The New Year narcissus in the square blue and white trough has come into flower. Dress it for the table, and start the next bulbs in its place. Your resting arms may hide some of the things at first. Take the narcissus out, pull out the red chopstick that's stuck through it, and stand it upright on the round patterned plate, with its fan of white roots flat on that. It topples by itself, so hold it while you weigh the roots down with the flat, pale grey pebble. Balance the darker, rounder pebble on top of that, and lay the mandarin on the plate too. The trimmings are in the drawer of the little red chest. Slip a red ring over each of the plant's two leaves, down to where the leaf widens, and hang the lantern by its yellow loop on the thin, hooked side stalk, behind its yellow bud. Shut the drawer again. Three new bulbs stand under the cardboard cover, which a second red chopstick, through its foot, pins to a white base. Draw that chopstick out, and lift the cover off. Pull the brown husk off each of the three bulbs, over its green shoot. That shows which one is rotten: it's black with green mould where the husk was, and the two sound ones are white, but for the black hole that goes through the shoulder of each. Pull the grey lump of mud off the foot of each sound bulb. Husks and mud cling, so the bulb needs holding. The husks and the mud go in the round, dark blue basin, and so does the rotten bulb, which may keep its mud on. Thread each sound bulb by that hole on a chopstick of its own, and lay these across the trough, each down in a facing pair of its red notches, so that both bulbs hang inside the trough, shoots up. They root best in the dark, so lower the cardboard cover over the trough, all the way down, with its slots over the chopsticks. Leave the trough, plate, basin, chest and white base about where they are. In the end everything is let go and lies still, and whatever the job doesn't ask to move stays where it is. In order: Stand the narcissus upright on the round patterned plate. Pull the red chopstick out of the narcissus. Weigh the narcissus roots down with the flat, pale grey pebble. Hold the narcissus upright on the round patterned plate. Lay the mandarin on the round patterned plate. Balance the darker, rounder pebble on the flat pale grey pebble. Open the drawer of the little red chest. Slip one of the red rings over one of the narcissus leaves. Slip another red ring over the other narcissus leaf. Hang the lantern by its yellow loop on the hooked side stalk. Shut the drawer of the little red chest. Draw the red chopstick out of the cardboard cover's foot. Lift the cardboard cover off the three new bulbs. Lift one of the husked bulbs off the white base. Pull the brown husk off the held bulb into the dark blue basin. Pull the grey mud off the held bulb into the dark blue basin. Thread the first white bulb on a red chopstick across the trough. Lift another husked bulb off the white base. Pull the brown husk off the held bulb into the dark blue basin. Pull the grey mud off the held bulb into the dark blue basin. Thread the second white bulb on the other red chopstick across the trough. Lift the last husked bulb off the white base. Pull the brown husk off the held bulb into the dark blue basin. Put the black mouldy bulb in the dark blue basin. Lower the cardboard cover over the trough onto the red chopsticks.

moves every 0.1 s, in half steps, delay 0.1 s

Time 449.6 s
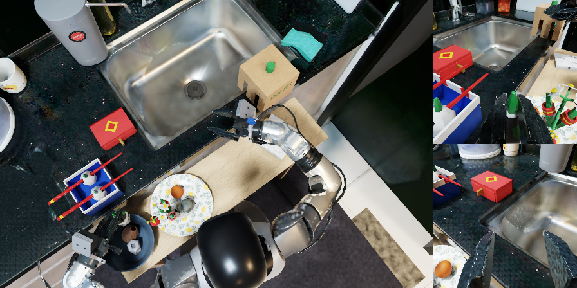C572 R497730344405515528528501596046e573730300 L439730280542511590591497458009e452744213

R571472559498530499500 L470554441499476504491
R552478544497522501500 L479538457499484504491
R552476544498522499500 L480536455498482506491
R561474549498526499500 L476540447499478504491e543494468
R574472556499530497500e510484497 L469550436499472502491e550492467
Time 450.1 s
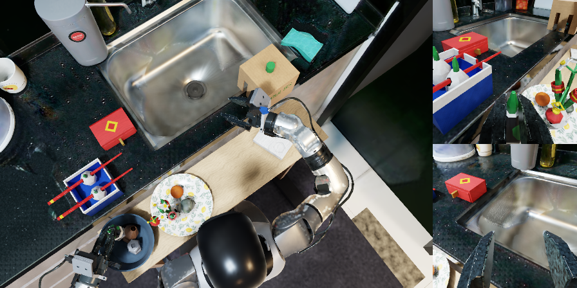C572 R509726353411517543544500590046e576726299 L433740269526511596597499474009e461747209

R553476542498522499500e505492498 L479534457499482502491
R559478544498522499500 L488532475502490501491
R566478548499524497500 L491542482498492499491
R576464556503528499500 L490558480497490497491
R553470542503522499500 L495544485494494498491e510490489
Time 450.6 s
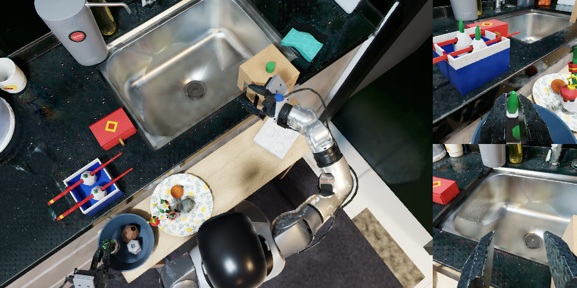C572 R521722362420520557558501582046e578723298 L429748263514509599599500486009e467748207

R555472543502522501500 L499542491e505486487
R561474549501524498500 L504542495
R576472561501528498500 L503546497
R557480543501520498500 L504538495
R551498541498518499500 L504532495
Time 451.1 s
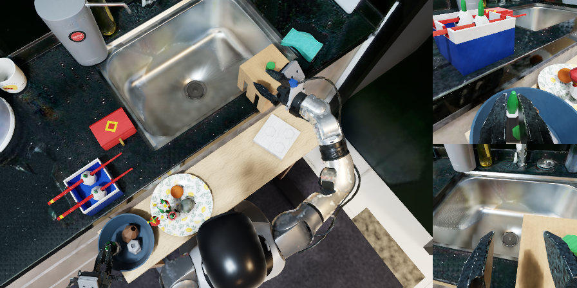C572 R532719372429521568569501572046e577719300 L428757263513510599599501487009e468749207

R543502540500516500500 L505526493e498486489
R542500542502518501500 L505526493e496484486
R538498537502514501500 L504520495
R532496530502512501500 L503514497
R527496526502510501500 L504512495
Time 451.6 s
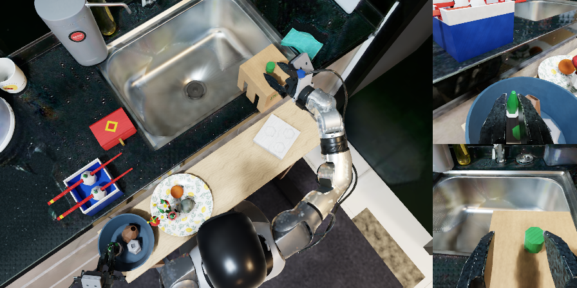C572 R539721379436523573576502565046e575718302 L428761263513511598599500487009e467748207

R522496521500508500500 L504510495
R516492514502506501500 L504508495e496482488
R512490508 L505512493e494482487
R507488505 L505514493
R508488503 L502518494
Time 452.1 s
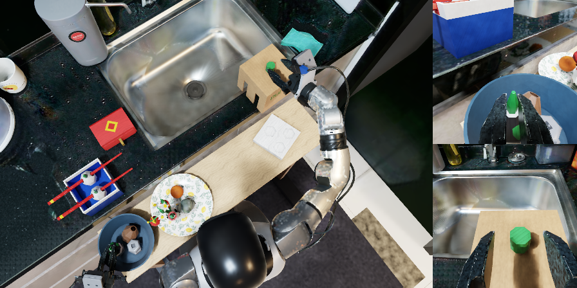C572 R541722381438523575577502563046e574718303 L429763262514511598599501486009e466748207

R506490502 L502518494
R506488502 L503514492
R508488503 L505510493e498490493
R508490503 L505508493
R508490503 L505506493
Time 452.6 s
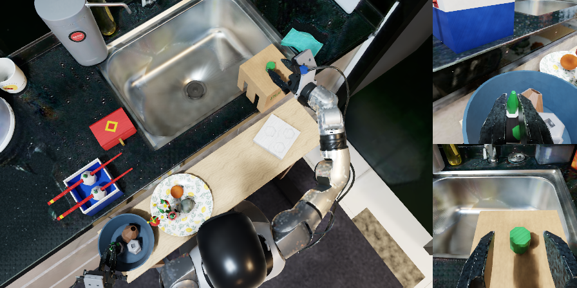C572 R541722381438523575577502563046e574718303 L429765263514511598599501486009e466748207

R508490503 L501502492
R508490503 L501502492
R508490503 L503502492
R508490503 L502500494
R508490503 L502500494
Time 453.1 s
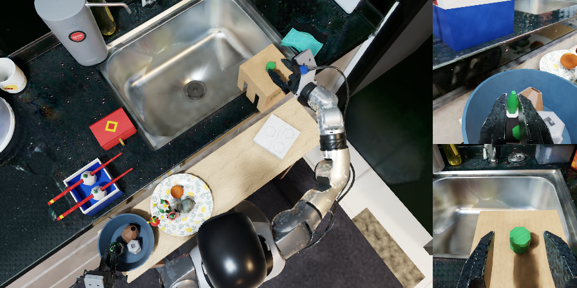C572 R541722381438523575577501563046e574718303 L428765263513511598599501487009e466748207

R508490503 L502500494
R506492502 L502500494
R504494501 L502500494
R502494501 L503502492
R502494501 L504500495
R502494501
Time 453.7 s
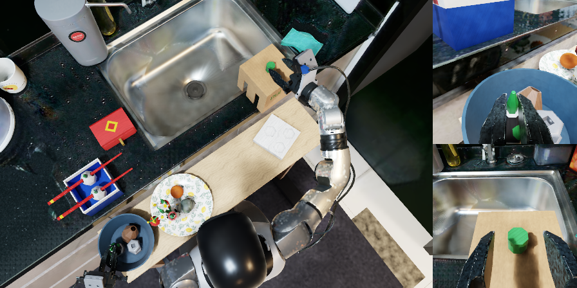C572 R541721381438522576578501563046e574718303 L429765262513511598599500487009e466747207

R502496501
R502496501
R502494501
R502494501
R502496501
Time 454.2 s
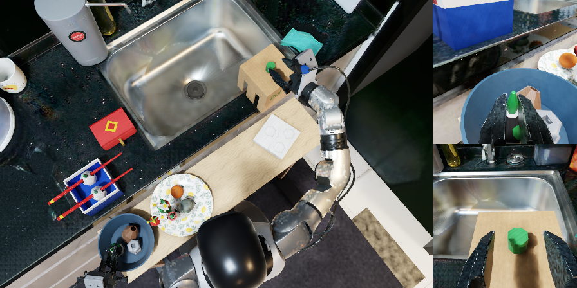C572 R541721381439522576578501563046e574718303 L429765262513512598599500486009e466747207

R502496501
R502494501
R502494501
R502496501
R502496501
R497510508 L498506499
R492522512 L500510500
R493526514 L498510499
R494522511 L500508500
R497520509 L502506501
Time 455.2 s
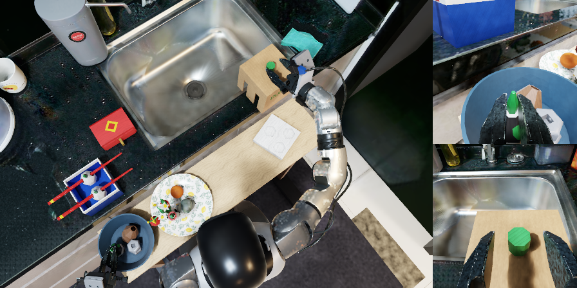C572 R540725383439522576578502563046e573720304 L428766262513511599599499487009e466747207

R495516509 L502504501e492488493
R495516509 Le492486493
R494510506
R494508506 L499500502502498501522
R492508506 L498500499502500501522
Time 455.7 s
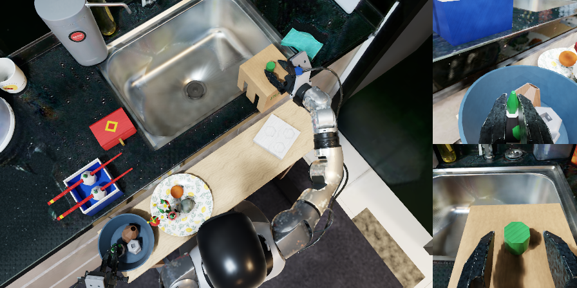C572 R540729385439522576578502562046e571721305 L429767262513512598599499487014e465746206

R492506506 L498500499500500500516
R494500504
R496498501
R496496501
R494496500
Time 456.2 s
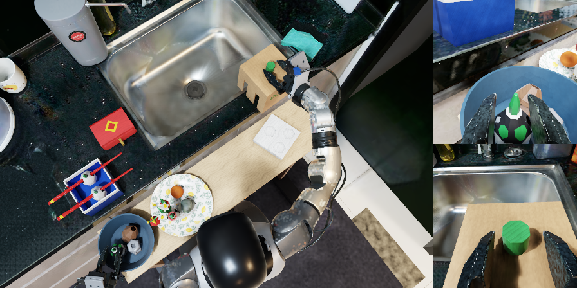C572 R539730385439522576579501562046e570722305 L429767262513511599599499487030e465746206

R496498501
R496496501
R496496501
R496498501
R494496500
R494496500
R494496500
R494496500
R494496500
R496496499
R496496499
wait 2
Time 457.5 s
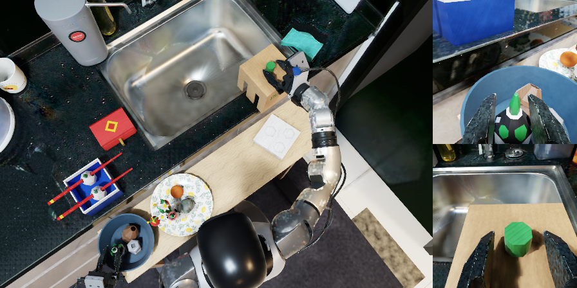C572 R539730385439522576578501562046e570722305 L429767262513511598599499487030e465746206

hold
hold
R500500500501500498460
R500500500501500498460
R502500501501500498468
R502500501500500500477
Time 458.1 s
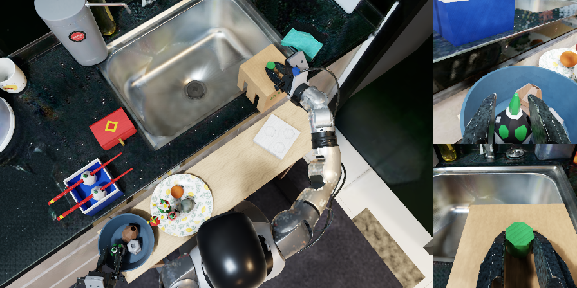C572 R538730385439522576578501563024e570722305 L429767262513511598599499487030e465746206

R502498501500500500477
R502498501500502500477
hold
hold
hold
hold
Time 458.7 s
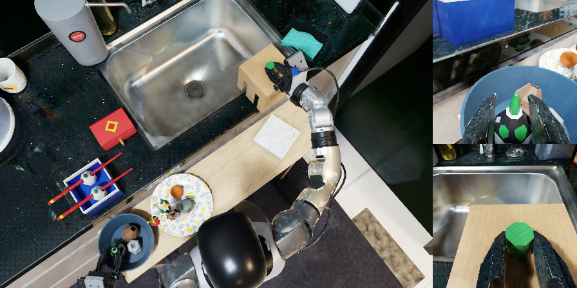C572 R538730385439523576578500563024e570721305 L429767262513511598599499487030e465745205

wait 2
R501476498 L501468503
R497454497 L502434505
R474458484 L511420529510494501514
R449472471 L517426555519488500514
R435482462 L524436566521486501507
R455490471 L516456544515490501500
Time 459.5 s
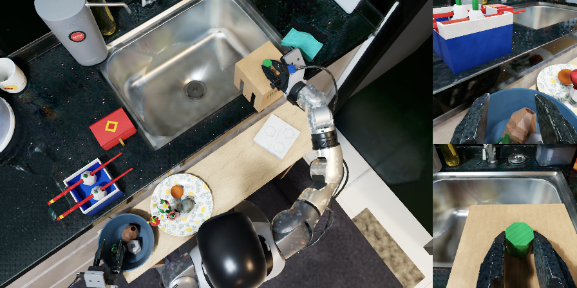C572 R532722382440522576578499562024e571720305 L431755268508508599600500492043e467741202

R453498471499502502490 L520460545513494498500
R448504467 L522458552513494498500
R432504457 L529450563518494498500
R453500471 L523462544513496498500
R455502471497502501490 L523460544511502498500
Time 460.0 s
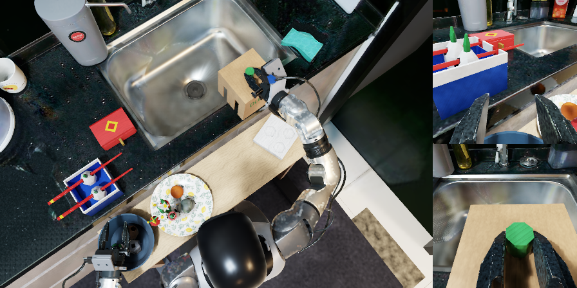C572 R520721374439522577578500562024e570724305 L436746279504499600600501496043e467742202

R451506470 L525456549511506498500
R434504460499504502490 L530446559514510496500
R455498471 L522462541510508495500
R453494471 L516464544508506496500
R447494469 L513460553506506496500
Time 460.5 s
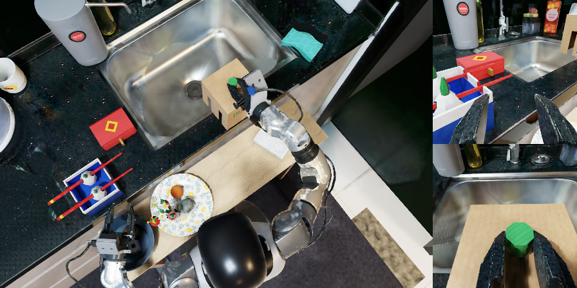C572 R511723369443523579581500558024e565728306 L440738289508494599600501492043e462743206

R430496458500500500490 L517450565505508498500
R451498470 L512468544503506497500
R451500470 L505472546501500496500e464506536
R445500468500502500490 L497468556499496496500
R428500458500500500490 L501462570497496497500
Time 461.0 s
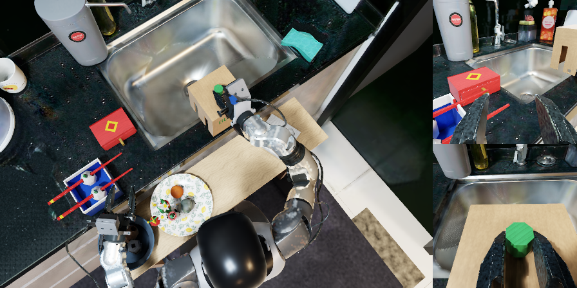C572 R497722361443522579581500559024e557731308 L441729302511491599599502489043e452742213

R452500473e451514506 L501478547495498496500
R451502470e448512503 L495480549495496496500
R445502468501504498490 L490476558495492496500
R435496462 L491466573497492497500
R452500473 L491484550495494496500
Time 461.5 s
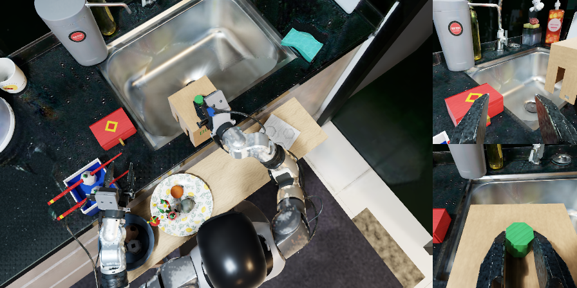C572 R485722353443523579581501558024e545733309 L441722316508494599600502492043e442740224

R452500473 L494502523493496495500
R443498469503504499490 L496504505
R427500460502504501490 L499492502
R434504464503506499490 L499488502
R441506469 L499486502
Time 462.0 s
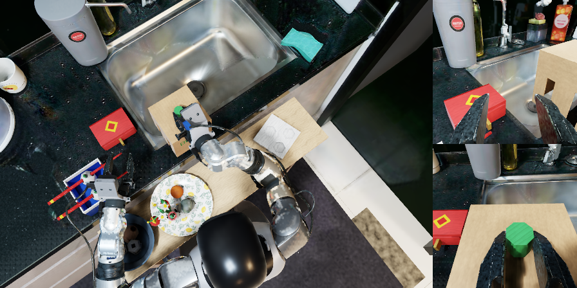C572 R472722345444523580582501557024e533734308 L441723319507498600600500493043e439738229

R450504474 L499490502
R459502477 L500490500
R467502480503504499490 L500490500
R476500485 L500490500
R482506490 L500490500
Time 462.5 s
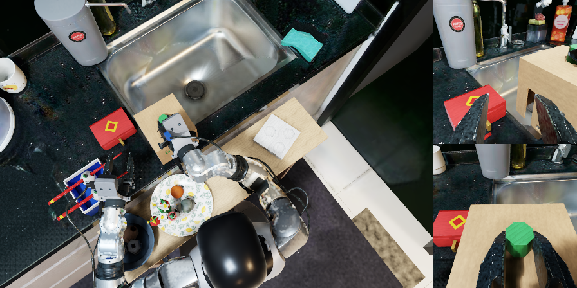C572 R464723341446523581583500555024e526733305 L441723319507498600600500493043e439738229

R487510493 L500490500
R488514492 L500490500
R488520492 L500490500
R488524492 L500490500
R490522492 L498492499
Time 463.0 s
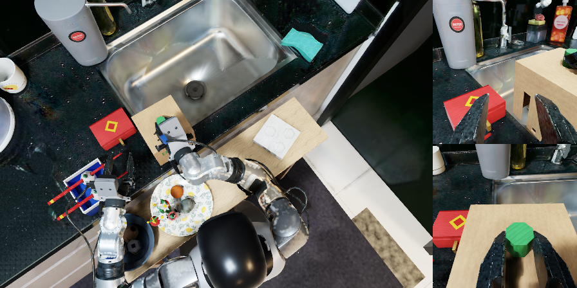C572 R463725340447522582584499555024e525734304 L441723319507498600600500493043e439738229

R491518495 L500496500
R493512495e492512487
R493508495e491512488
R497506497
R499506497
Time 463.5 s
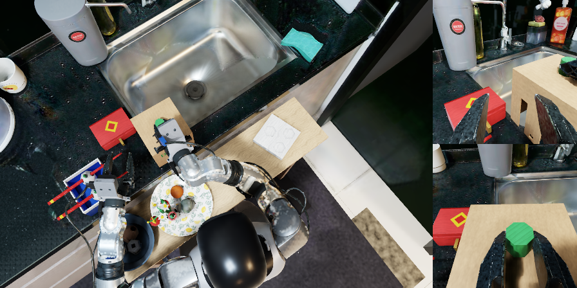C572 R462726340447522582584500554024e524736303 L440722319507497600600500493043e439738229

R496506494
R496506494
R496506494
R494506494
R494506494
R496506494
R496506494
R494506492
R494506494
R494506494
R494506494
R494506494
R496506494
R498506495
R499504497
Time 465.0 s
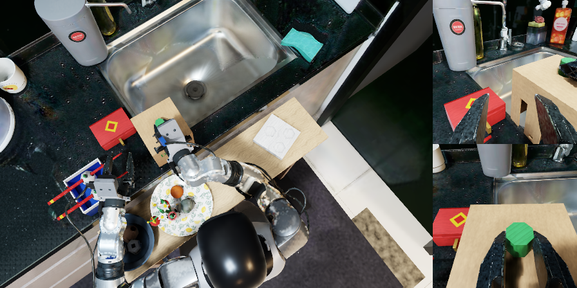C572 R462727340447522582584499555024e524736302 L441722319507497600600500493043e439738229

R497502497
R499502497
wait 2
R497502497
R497502497
R499508497
R499514497
R499514497
R499512497
R499512497
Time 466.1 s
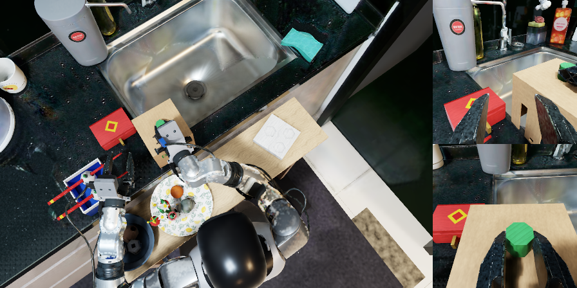C572 R462729340447523582584499554024e525737302 L441722319507497600600500493043e439738229

R497510497
R497504497
R499504497
R499504497
R499504497
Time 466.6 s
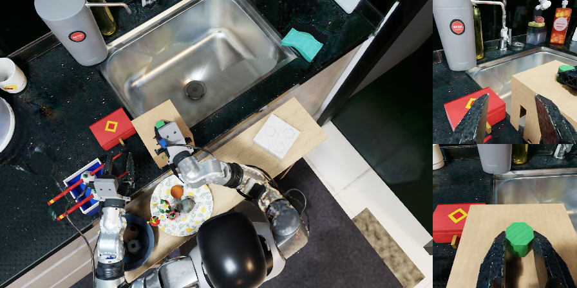C572 R462730340447522582584499554024e525738302 L441722319507497600600500493043e439738229

R499504497
R499506497
R499504497
R499504497
R499504497
R499504497
R499504497
R499504497
R500504500
hold
R500500500
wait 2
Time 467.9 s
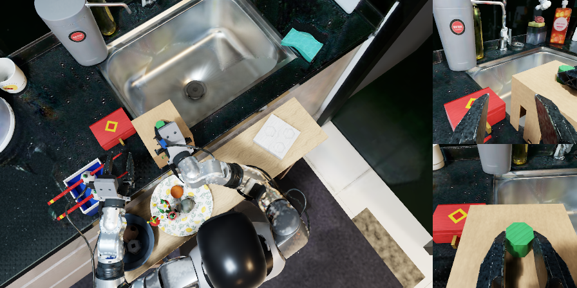C572 R462730340447521582584499554024e525738302 L441722319507497600600500493043e439738229

hold
R500500500500500500521
R502500501500500500521
R500498500499500502517
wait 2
R499496502
